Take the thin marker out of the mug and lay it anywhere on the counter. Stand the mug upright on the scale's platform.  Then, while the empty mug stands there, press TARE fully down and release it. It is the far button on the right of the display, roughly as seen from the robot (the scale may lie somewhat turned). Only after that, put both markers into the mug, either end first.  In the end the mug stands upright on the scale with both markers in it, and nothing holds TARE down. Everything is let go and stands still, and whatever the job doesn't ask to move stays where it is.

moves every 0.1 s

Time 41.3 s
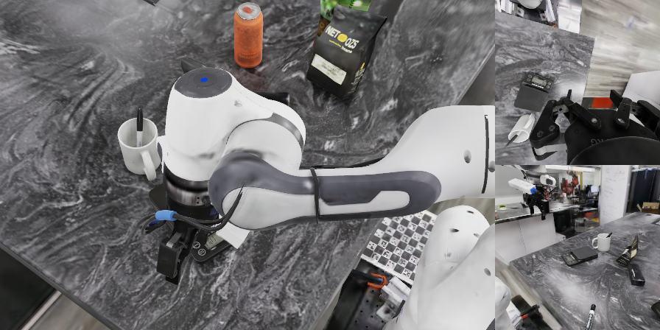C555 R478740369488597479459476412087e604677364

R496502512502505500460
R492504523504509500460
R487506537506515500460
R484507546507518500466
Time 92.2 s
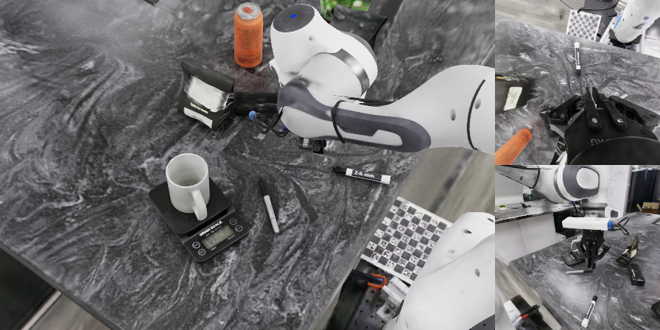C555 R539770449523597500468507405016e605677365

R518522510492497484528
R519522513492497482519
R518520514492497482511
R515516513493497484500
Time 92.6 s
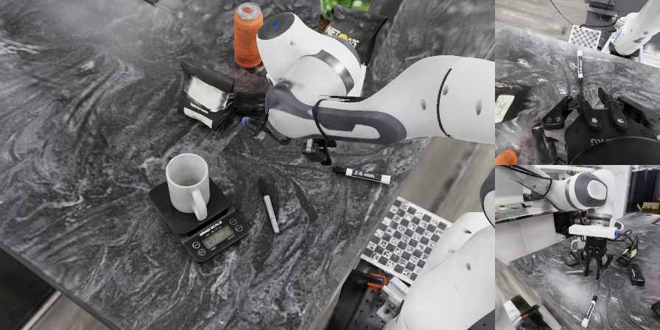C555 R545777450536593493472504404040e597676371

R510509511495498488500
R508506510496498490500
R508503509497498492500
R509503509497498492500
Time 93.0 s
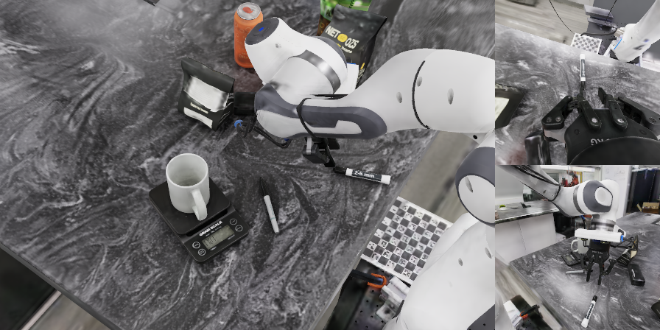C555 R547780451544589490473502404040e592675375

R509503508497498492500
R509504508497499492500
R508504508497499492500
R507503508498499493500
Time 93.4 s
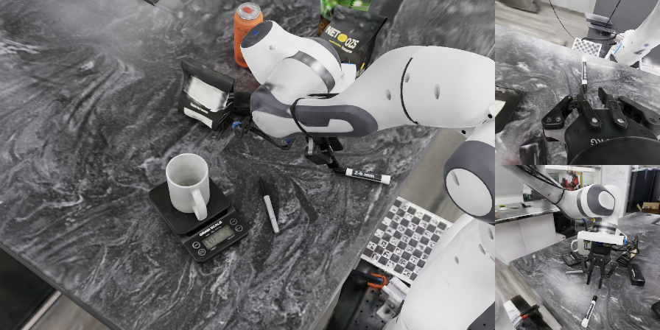C555 R549782452548587488474501403040e588675378

R506501508499499494500
R504499507499499496500
R503497506500499497500
R503496505
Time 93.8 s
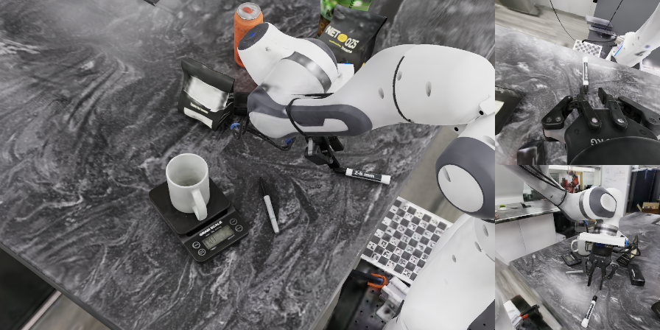C555 R549783453551585487475500403040e586675379

R503496504
R503496504
R502497504
R501499503
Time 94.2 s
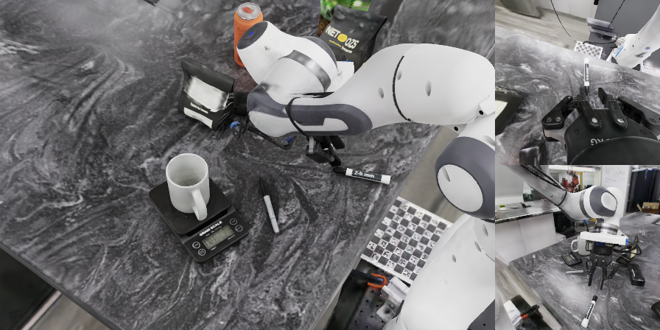C555 R550782454552584488476501403040e586676380

hold
hold
hold
hold
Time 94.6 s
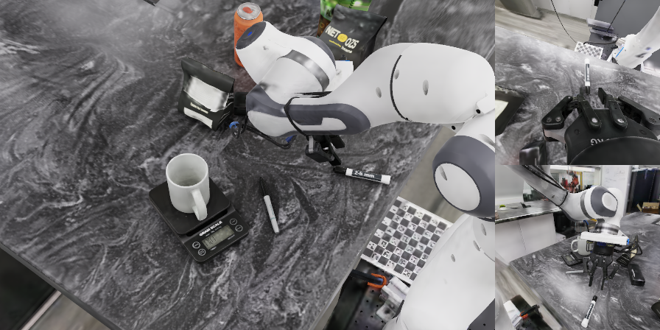C555 R550783454553584488476501403040e585676380

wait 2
R506510498499500500500
R510518496
R511520495
R511524495
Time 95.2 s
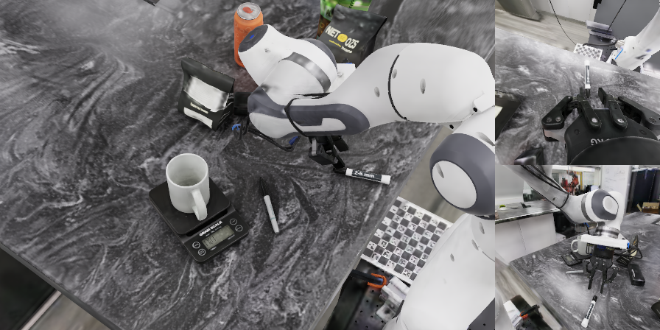C555 R553785453554583486475500403040e585676381

R508525497
R507524498
R505521498
R503519498
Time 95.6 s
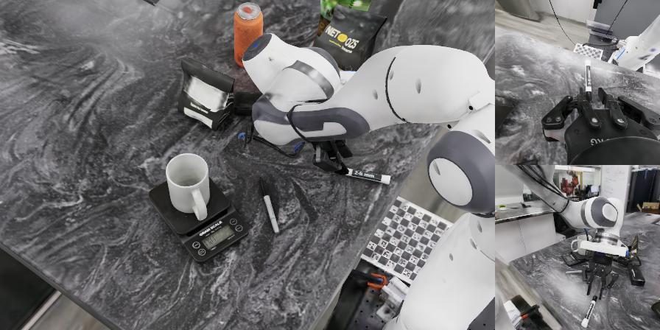C555 R555789453555582485475499403040e584676382

R502518498502500503500
R501517499502500503500
R502518499502500503500
R502518499502500502500
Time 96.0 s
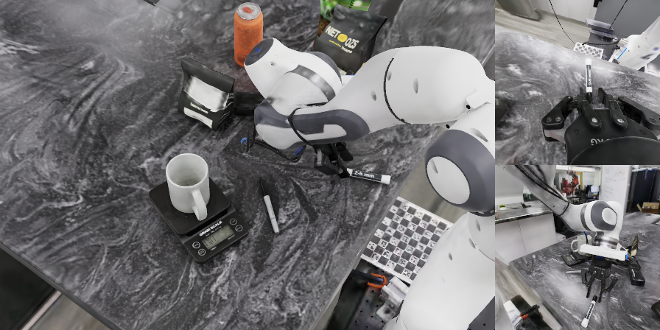C555 R556792453555582485475499403040e584676382

R501516499502500502500
R500513499502500502500
R499510500502501503500
R499509500503501503500
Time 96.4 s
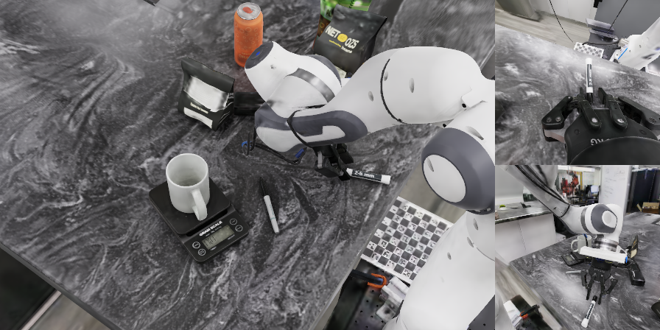C555 R556794452555582484475498403040e583676383

R499508500503501503500
R499508499503500503500
R500506498502501502500
R500504498
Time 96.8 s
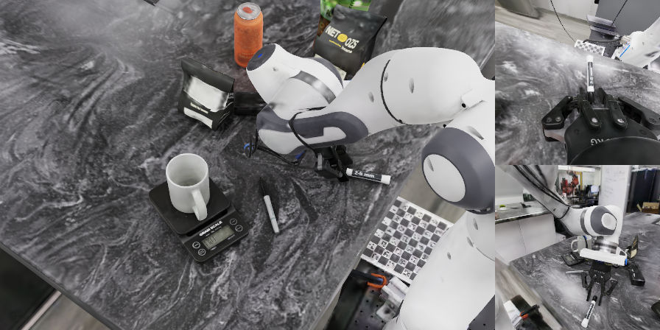C555 R556796453554583485475499403040e583676383

hold
hold
R500498499
R500498499
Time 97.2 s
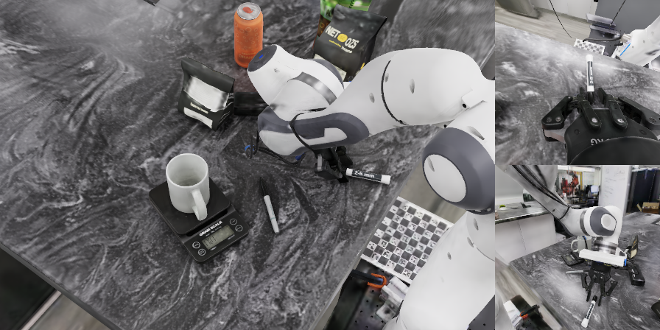C555 R556796453553583486475500403040e583676383

R500498499
hold
hold
hold
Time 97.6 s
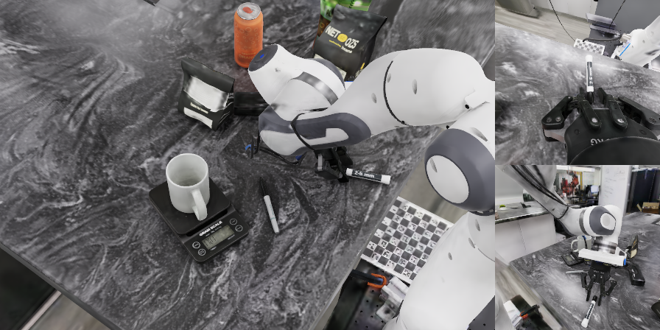C555 R556796452553584486475500403040e584676382

hold
hold
R500500500500499500460
R500500500500499500460
R500500500500499500464
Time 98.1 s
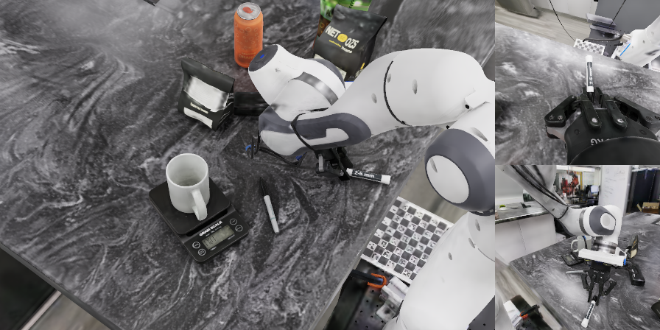C555 R556796452553584486475500403023e584676382

R500500500500500500473
R499500500500500500482
R499500500500500500485
R499500500500500500485
R500500500500500500485
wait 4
R494488499501501502490
R488476498502502504490
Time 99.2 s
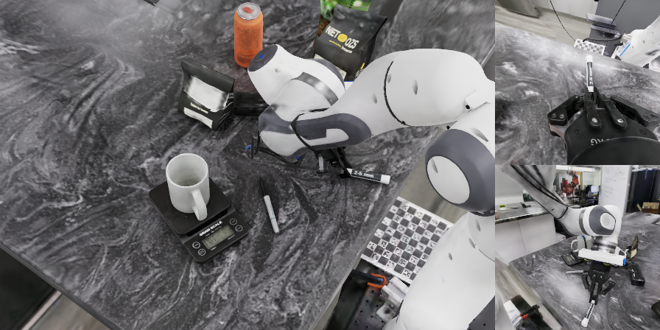C555 R555795453553584487475500403015e585676381

R471463496506504510490
R456453493508507515490
R445448489509509519490
R440446487510509521490
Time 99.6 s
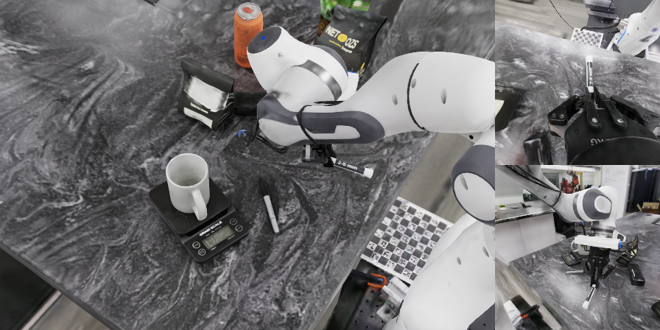C555 R544784452539592493469506405015e592675375

R439448486510509521490
R437450487510509522490
R436452488510509522490
R436453489510509522490
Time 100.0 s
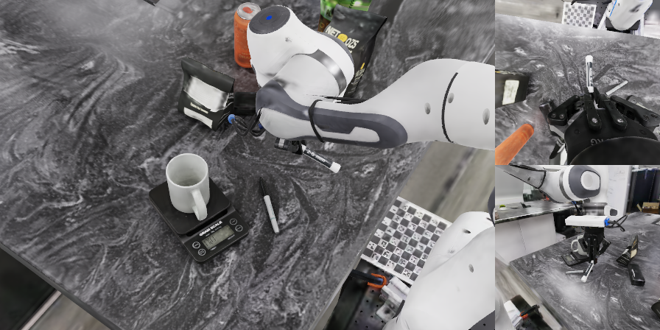C555 R526768449518598503460510409015e600676368

R435453489510509522490
R435453489510509522490
R435453489509509522490
R435453489509509522490
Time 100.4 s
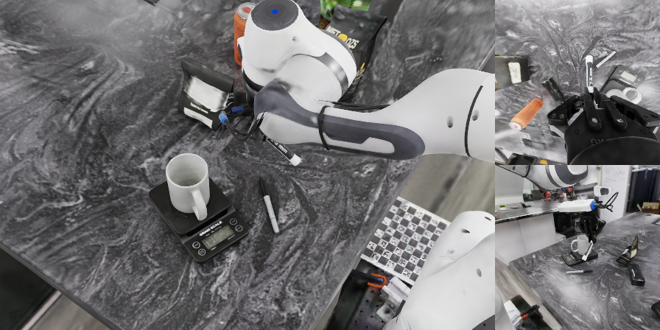C555 R508754447496599516450512414015e605677363

R436455489509509522490
R437458489508509522490
R442465490508508521490
R446472491507508520490
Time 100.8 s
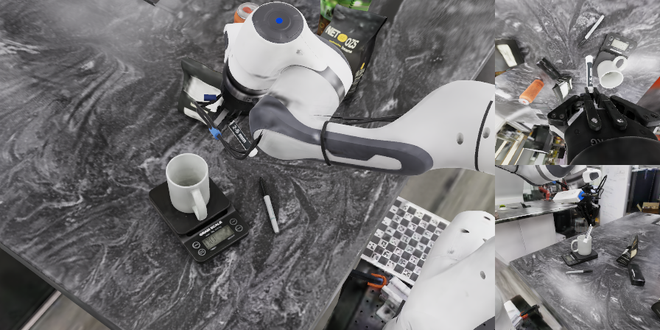C555 R491741445476592529440510421015e607678360

R460482493505506515490
R461490493505506514490
R463495495505506513490
R467498497505505512490
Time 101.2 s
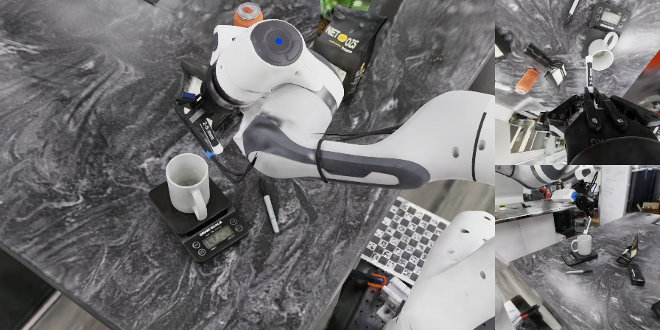C555 R479735442463585537434505425015e606678359

R471506498505505510490
R475512501504504508490
R478515502503504506490
R480516503502503505490
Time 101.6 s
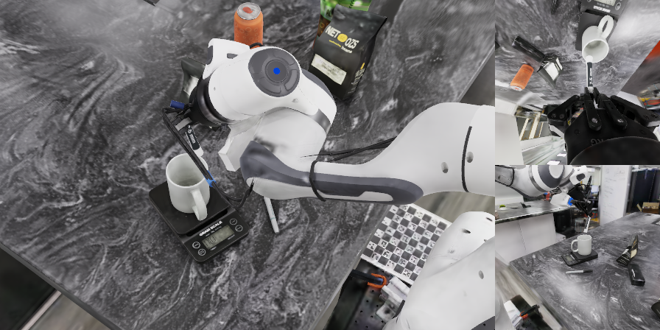C555 R472736441457579543431502427015e605678357

R482514503501502504490
R484512503501502503490
R486511503501502503490
R486511503501502502490
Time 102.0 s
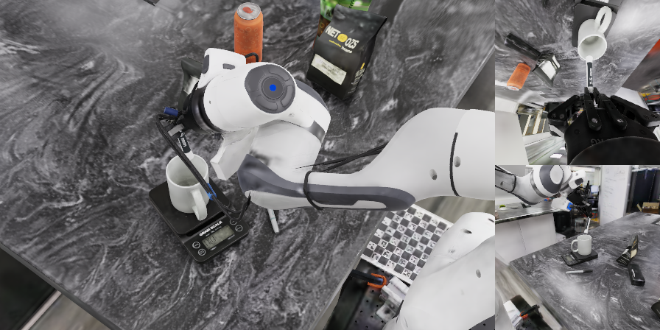C555 R469738440454576546430501429015e602678357

R486511503500502502490
R488510504
R490508504
R492507505
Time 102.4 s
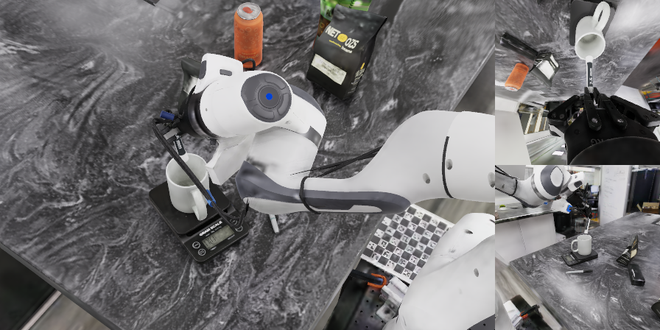C555 R467739440453575547429501429015e601677357

R494506505
R494506504
R494506504
R494505504
R495503503
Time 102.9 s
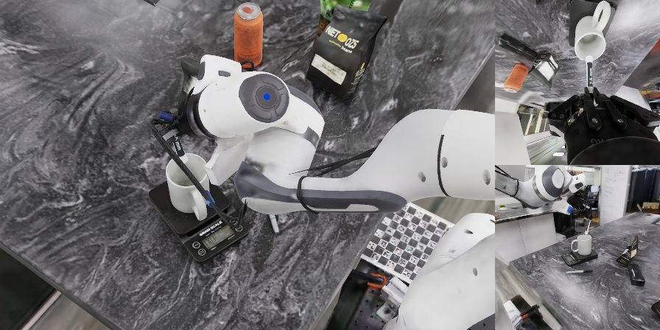C555 R467741441454575547429500430015e600677358

R496500502
R497497501
R498497501
R499497500
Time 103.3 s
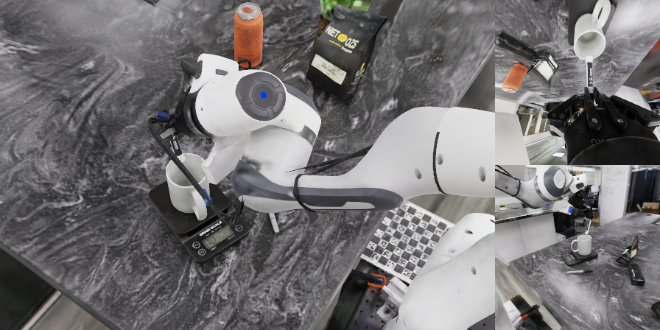C555 R465740441453575547429500430015e598677358

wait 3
R502501500
R502501500
R502501500
R502501500
R502501500
R502501500
R505512496
R508523492
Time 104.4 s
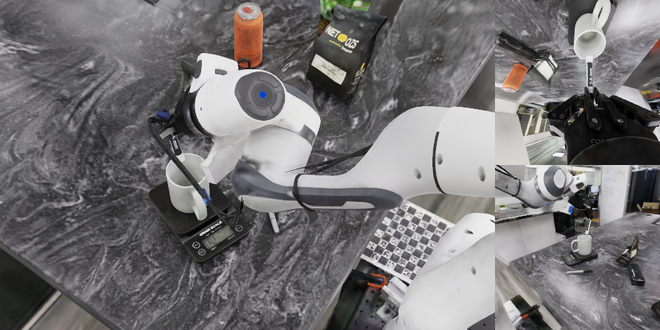C555 R466741441454576547429500430015e598677358

R510535490
R510541489
R507531492501499503490
R506528493501499504490
